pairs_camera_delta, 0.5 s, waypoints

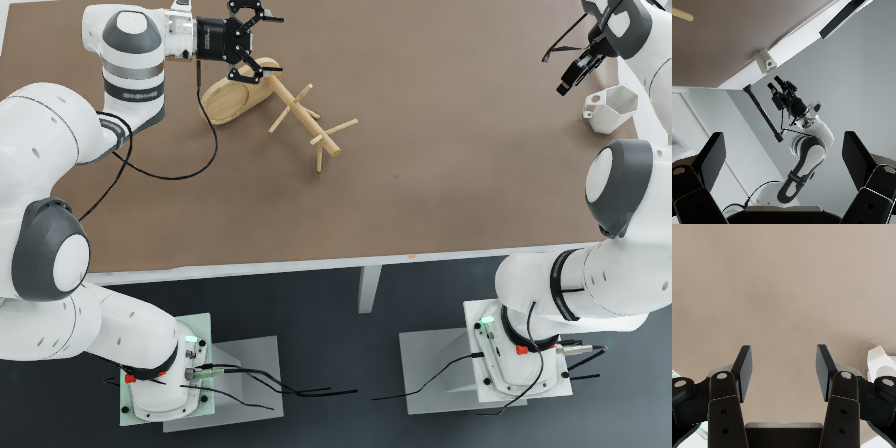R 494 -295 1129, -21 47 86, 73 -50 46, 51. L -102 -343 1023, 94 -2 33, 5 -97 -22, 87. Camera 1138, -2 -35 -94

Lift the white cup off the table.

R: position x=+72 y=+12 z=-2 rotation rx=+5.2 ry=+4.8 rz=-4.8 grip=-1 | L: position x=+19 y=-12 z=-6 rotation rx=-4.1 ry=+9.6 rz=-5.0 grip=-1
